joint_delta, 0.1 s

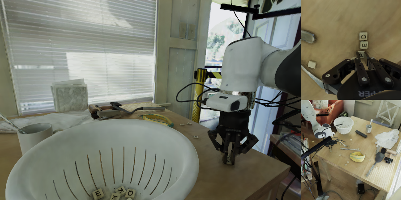R joints -1 11 1 -161 -6 171 -83, 353 9 16, -3 0 -100, -100 1 3, 17. Camera 498 451 291, 23 -95 -23, -97 -24 2

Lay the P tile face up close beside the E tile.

R501492490478487530496483
